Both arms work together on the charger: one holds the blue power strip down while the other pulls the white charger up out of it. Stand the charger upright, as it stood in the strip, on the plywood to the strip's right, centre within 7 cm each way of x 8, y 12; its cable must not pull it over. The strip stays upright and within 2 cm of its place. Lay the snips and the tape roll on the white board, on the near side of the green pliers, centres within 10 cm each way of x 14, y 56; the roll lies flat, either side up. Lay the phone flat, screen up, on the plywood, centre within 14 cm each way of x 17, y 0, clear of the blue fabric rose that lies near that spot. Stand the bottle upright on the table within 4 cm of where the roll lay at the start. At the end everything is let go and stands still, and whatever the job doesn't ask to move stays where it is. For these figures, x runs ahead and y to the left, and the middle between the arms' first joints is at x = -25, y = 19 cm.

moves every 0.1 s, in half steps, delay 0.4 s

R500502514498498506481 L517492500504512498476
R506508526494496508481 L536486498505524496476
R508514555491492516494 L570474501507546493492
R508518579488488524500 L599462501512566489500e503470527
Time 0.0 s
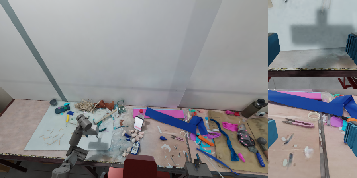C548 R607770330508536593600500492075e592736196 L416769366502600503600499492074e396740327

R510514583486494527500e649534607 L611456502516572487500e500462532
R512512577484502530500e616524610 L612454500517574490500
R512510562480514528500 L616454498515572489500
R513508548477524530500 L619454498512568486500
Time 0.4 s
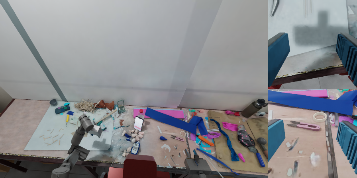C548 R606772339498540591599511497058e607742205 L428764367507599508594496465052e399737330

R510504539474530530500 L620456496510562485500e541460529
R511504532472536529500 L618458495509558487500e546460525
R510504527469538530500 L618462495506554487500
R510502524468540531500 L621462492503550485500
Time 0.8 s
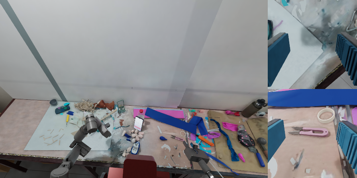C548 R608776355492554584592537485058e627751231 L456753367523597512554497416051e405728337

R509500521468544529500 L622464490501546484500
R507502517468544529500 L622464490500542486500
R507500515467546530500 L620464489500540486500
R506500512464548531500 L622464490500542486500
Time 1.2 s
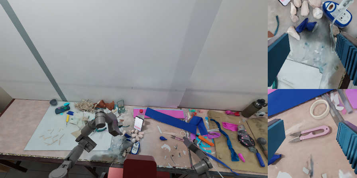C548 R609777360499570572575548455058e624758253 L479745367535593505519499402051e415720342

R504500512465546529500 L600486490498532489500
R504502512467546530500 L581504489499520492500
R504502512467546530500 L549516490498510496500e516482499
R502504511465544529500 L520520492e496496502
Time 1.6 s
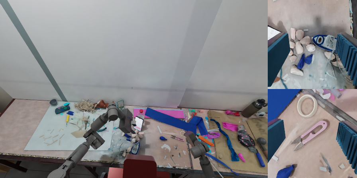C548 R611778364503586550542545421058e617757280 L505737365545589493484500401051e429710343

R500506510468542529500 L505514496
R500508510469542527500 L502506497
R497520508475532522500
R495528507484522516500
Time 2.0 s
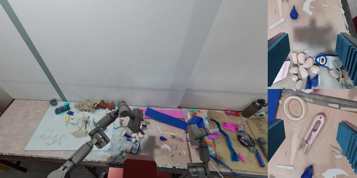C548 R612779366495596526501526403058e612749300 L520738363548587486470501405051e438704343

R496528502491512509500 Le488490506
R496524499 Le485488507
R497514498
R500506497
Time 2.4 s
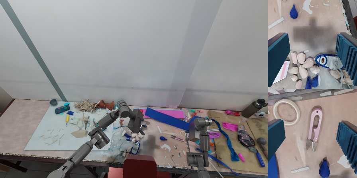C548 R612783368482598508469502405058e610741309 L520739363547587486470501404051e438704343

R500504497
hold
hold
hold
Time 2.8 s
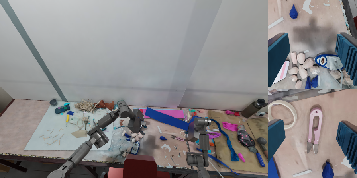C548 R611786369480598508468501405058e610741309 L520739363547587486471500404051e437703343

hold
hold
R496510499500500500495
R491522499500502500495
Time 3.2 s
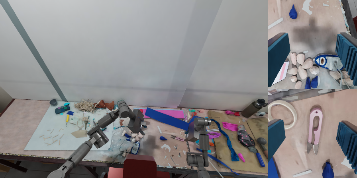C548 R611786369480598508468501405058e610741309 L520739363548587485470500404051e436703344

R487540498500504500490
R482556497500506500490
R485550497498506499490
R488540496498502499491
R493524500500500500495
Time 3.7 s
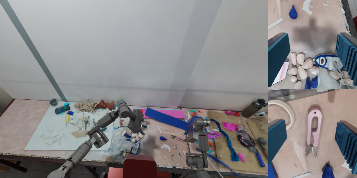C548 R610790369480598508467501406051e609743308 L520739363548587485471500404051e436702344

R497512500
R498506499500500500490
R500502500500500500495
R500500500500500500490
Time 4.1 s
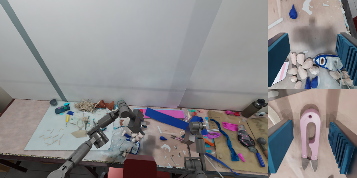C548 R607799368481598508464501407039e607746305 L520739363548587485471500404051e436702344

R500500500500500500495
R500500500500500500490
R500500500500500500495
R500500500500500500490
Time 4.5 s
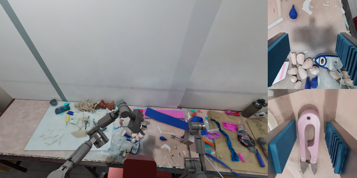C548 R607800368481598508464501407027e606747304 L520739363548587485471500404051e436702344

R500500500500500500495
R500500500500500500490
R500500500500500500495
R500500500500500500495
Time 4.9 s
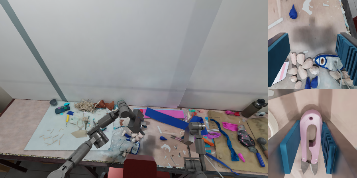C548 R607800368481598508464501407022e606747304 L520739363548587485471500404051e436702344

R500500500500500500495
R500500500500500500505
hold
hold
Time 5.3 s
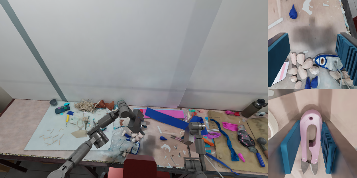C548 R607800368481598508464501407022e606747304 L520739363548587485471500404051e436702344

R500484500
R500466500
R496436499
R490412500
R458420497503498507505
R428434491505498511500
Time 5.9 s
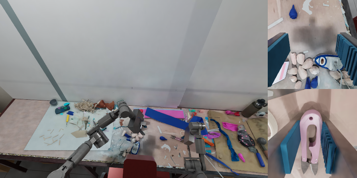C548 R607798368481598508464500407022e606746305 L520739363548587485471500404051e436702344

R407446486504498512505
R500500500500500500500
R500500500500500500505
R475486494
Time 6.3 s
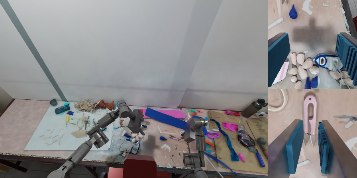C548 R598780367477597509465501406016e604743310 L520739363548587485471500404051e436702344

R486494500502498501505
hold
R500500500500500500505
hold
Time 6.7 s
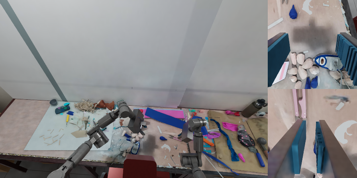C548 R592777366474596510465501406010e600743310 L520739363548587485471500404051e436702344

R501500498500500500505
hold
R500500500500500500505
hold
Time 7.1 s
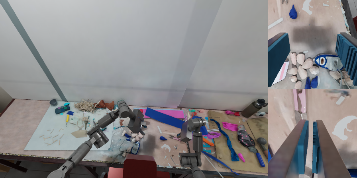C548 R592777366475596510465501406005e599743310 L520739363548587485471500404051e436702344

hold
hold
R513508502498500499540
R525516503498500496540
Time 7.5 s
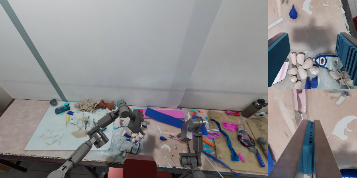C548 R592777366475596511465501406000e599743310 L520739363548587485471500404051e436702344

R544528504499502494532
R560538505497502493515
R551532504497502493500
R535520503499502494500
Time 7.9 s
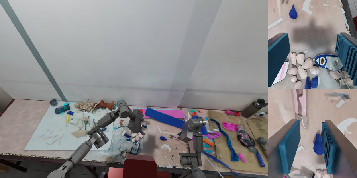C548 R594778366475596510465500406032e601743310 L520739363548587485471500404051e436702344

R517510500
R503502500
hold
hold
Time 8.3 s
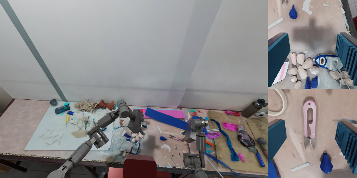C548 R605785368480598509464501407055e606743309 L520739363548587485471500404051e436702344

R499512502500500500494
R496524502500500500494
R492542504500498500487
R489558505500498500487
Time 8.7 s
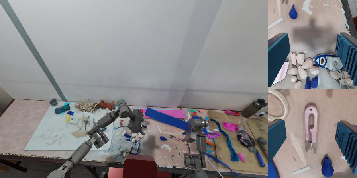C548 R606785367481598508463501407055e606743308 L520739363548587485471500404051e436702344

R490550503500500500494
R490540503
R493524503
R497512500
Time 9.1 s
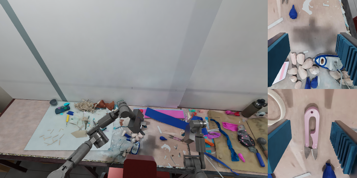C548 R604794369481598509464501407040e605745306 L520739363548587485471500404051e436702344

R500506500500500500494
R500502500500500500494
R497500500500500500487
R498500499500500500487
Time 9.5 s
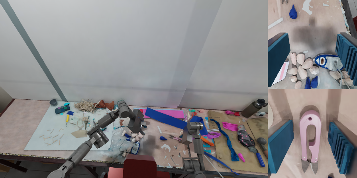C548 R603800369481598509464501407039e604747305 L520739363548587485471500404051e436702344

R500500500500500500487
R500500500500500500487
R500498500500500500488
R500500500500500500494
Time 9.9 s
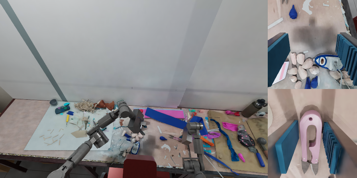C548 R603800369481598509464501407023e604747304 L520739363548587485471500404051e436702344

R500500500500500500494
R500500500500500500494
R500500500500500500504
hold
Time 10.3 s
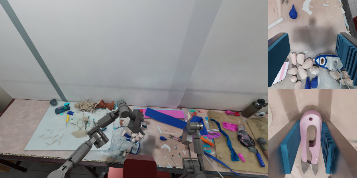C548 R603800369481598509464501407022e604747304 L520739363548587485471500404051e436702344

hold
R500484500
R500468500
R497440500
R493416500
R462420495501498506500
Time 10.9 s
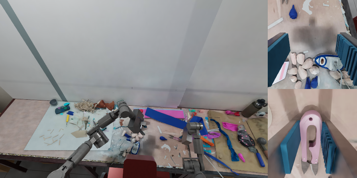C548 R603800369481598508464501407022e604747305 L520739363548587485471500404051e436702344

R435430491503498510500
R413444488505496513500
R398456485504496515500
R394456484505496513500
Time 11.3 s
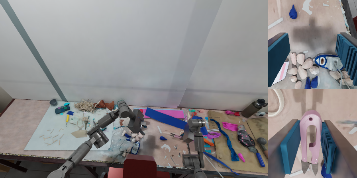C548 R601786368480598508464501407022e603744309 L520739363548587485471500404051e436702344

R395456485505496513500
R394456484504496515500
R394456484504496515500e466498496
R394456484507496515500e473498496
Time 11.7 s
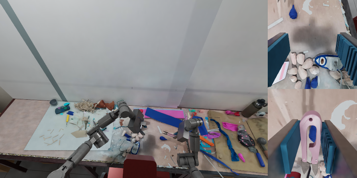C548 R579772365469594512466501406022e592742311 L520739363548587485471500404051e436702344

R397456484507494515500
R403458485505496513500
R407460486504496512500
R434472490503498510500e493496500
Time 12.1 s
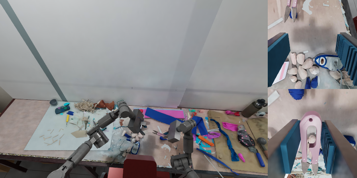C548 R558764362460590514468500405022e582742311 L520739363548587485471500404051e436702344

R460484494503498507500e515502503
R483494496
R496498499
hold
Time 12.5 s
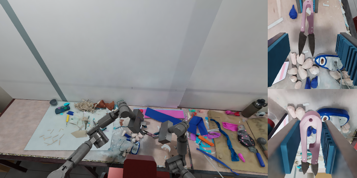C548 R538755359451586516471500404022e573740309 L520739363548587485471500404051e436702344

hold
L506508499500500500495
L508516499501500498495
L515530496500500497490
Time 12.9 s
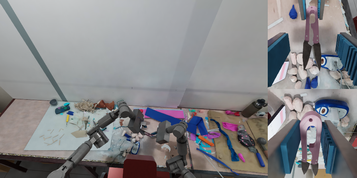C548 R535754359449584516472501404022e575741310 L520739363548587485471500404051e436703344

L525544493500500497490
L522540493500500497493
L516532494
L511522495e497500500
L507512497e495492504
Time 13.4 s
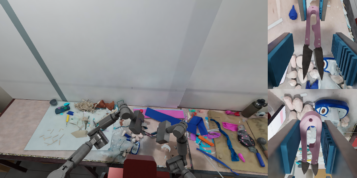C548 R535754359449584516471501404022e575741310 L523744362549586486471500404041e437705343

L502504501500500500495
L500500500500500500495
L500500500500500500490
L500500500500500500490
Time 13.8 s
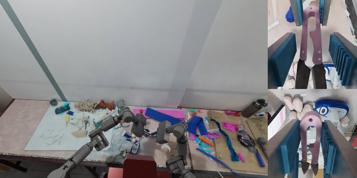C548 R535754359449584516471501404022e575741310 L526750361550585485470501404037e437709342

L500500500500500500490
L500500500500500500490
L500500500500500500490
L500500500500500500495
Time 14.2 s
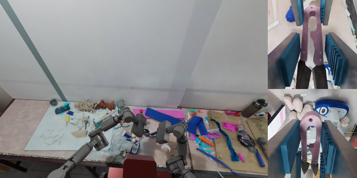C548 R535754359449584516471501404022e575741310 L527750361550585485471501404026e437708342

L500500500500500500495
L500500500500500500495
L500500500500500500505
hold
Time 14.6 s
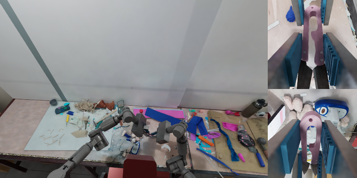C548 R535754358449584516472501404022e575741310 L527750361550585485471501404022e437708342

hold
R500500500500500500522
R500500500500500500522
R500500500501500498506
hold
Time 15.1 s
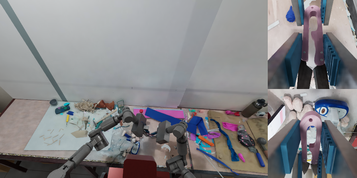C548 R535754358449584516472501404022e575741310 L527750361550585485471501404022e437708342

hold
hold
R515488496 L494498501
R529476493 L487496501
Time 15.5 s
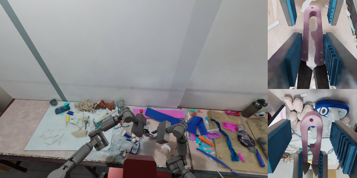C548 R535754359449585516471501404043e575740310 L527750361550585485471501404022e437708342

R559482503497514498532 L472496502
R588492510492528494532e565496516 L458496505
R603518524489544492509e579508506 L428498508500496497500
R614540533487556491500 L404500511499494494500
R615546534485560490500 L387504511497494493500
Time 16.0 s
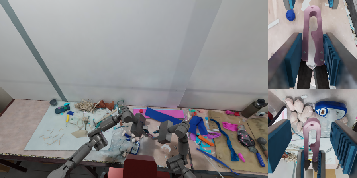C548 R541751358450585517467500405066e579740311 L523750361550586485471501404022e433710343

R612546535484558489500 L379506513497494493500
R612546535484558489500e553504494 L376506513497494493500
R614546533486560488500e551502494 L376504513497492493500
R615546532486560488500 L377510511499492492500e406534461
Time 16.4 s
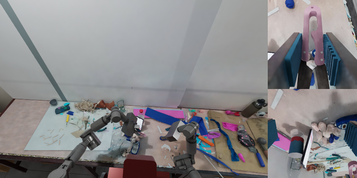C548 R562756363462589525438495422074e590741312 L507749363553584486473501404022e419715344

R612546532485558490500 L378514510499492492500e413534454
R611546534485558490500 L381522509497492493500
R611544534485558490500 L385528507497494493500
R579552526489540492500 L386536506497494490500
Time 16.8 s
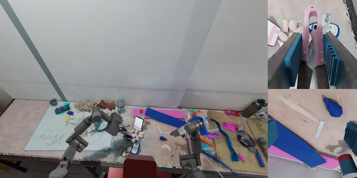C548 R590768372484595526407494464075e600741311 L477750365559580488478501402022e394722338

R547558521495522494500 L389540505497494490500
R521546512498510496500 L393548503497492490500
R505532506 L396554502499492492500
R500516503 L397560501499494492500
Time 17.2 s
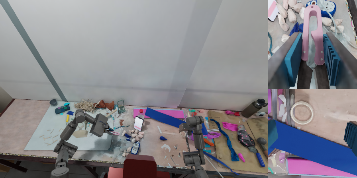C548 R612778379500598519400499504075e605739312 L452756367565576489482501402022e376728326

L397562501497494490500e482516463
L400564500497492490500e491512474
L401564502498494489500
L424566500497496493500
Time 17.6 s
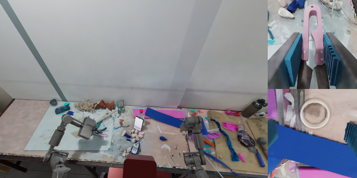C548 R614785380502598518400500508075e606740311 L432766368569571491486501401022e367730316

L453562501498496496500
L478548499
L496532499
L500516500
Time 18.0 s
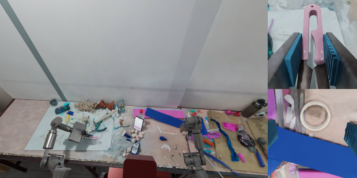C548 R614786380502598518400500508075e606740311 L410780368575566493490500401022e364732311

hold
hold
hold
R499510502500500500495 L500506500
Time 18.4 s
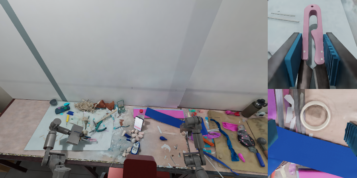C548 R614786380502598518400500508075e606740311 L406790368576565493491500400022e365732312

R498522503500500500495 L500512500
R495540507500500500494 L500522500
R494554508499500502495 L499528502
R495548507 L502524501
R497538505 L502518501
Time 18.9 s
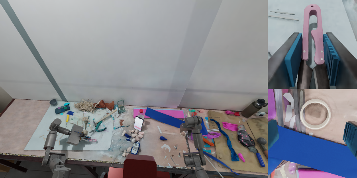C548 R614787381502598518400500508072e606740311 L406790368576565493491500400022e365732313

R498522503 L500512500
R499512502 L500508500
R500506503500500500495 L500504500500500500519
R500500500500500500495 L500500500500500500519
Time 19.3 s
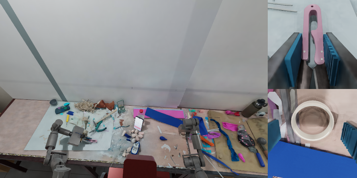C548 R613798383501598518400500509067e605742309 L406796368576565493491500400022e367733314

R500500500501500498490 L500500500500500500505
R500500500500500500490
R500500500500500500490
R500500500500500500490
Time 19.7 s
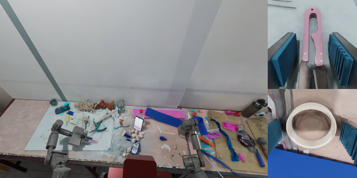C548 R613800383501598518400500509064e605743309 L406797368576565493491500400040e368733315

R500500500500500500490
R500500500500500500490
R500500500500500500490
R500500500500500500495
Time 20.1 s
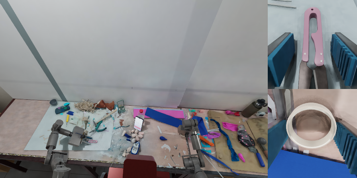C548 R613800383502598518400500509051e605743309 L406797368576565493491500400040e368733315

R500500500500500500495
R500500500500500500495
R500500500500500500505
hold
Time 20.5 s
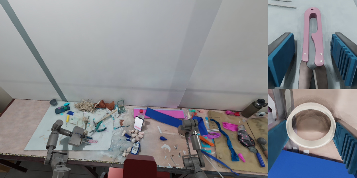C548 R613800383502598518400500509049e605743309 L406797368576565493491500400040e367733315

hold
R500482500 L500482500
R500464500 L500464500
R493434500502500504500 L513438499501500496534
R487410498501500506500 L528416498499500492534
R456416489501500523500 L563422498498500482510
R425430482502500538500 L592432498498500474500
